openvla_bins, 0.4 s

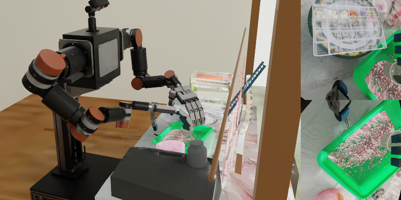R 83 161 1929, -6 99 12, -97 -9 22, 132, tips -101 -38 148, -158 -193 133, -129 -210 130, -100 -229 128. L 183 93 2076, -4 83 56, 82 35 -46, 145, tips -104 36 147, -160 209 124, -127 221 126, -95 235 126. Camera 868, 0 -94 -34

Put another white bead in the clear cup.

128 128 128 128 128 128 241 128 128 128 128 128 128 128 128 128 128 128 128 128 128 128 128 128 128 254 128 128 128 128 128 128 128 128 128 128 128 128
